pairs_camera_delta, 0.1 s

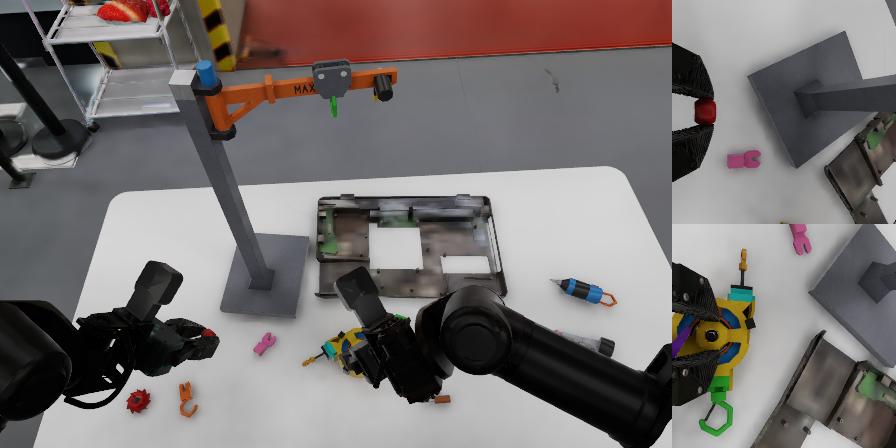R 42 215 812, -19 19 96, 85 -46 26, 28. L -225 196 813, 34 14 93, 82 44 -36, 23. Camera 845, -5 -56 -82

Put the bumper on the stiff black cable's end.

R: rotation rx=-0.1 ry=+0.0 rz=+0.0 grip=-28 | L: position x=+21 y=-2 z=-4 rotation rx=+0.2 ry=+1.5 rz=+2.4 grip=-23
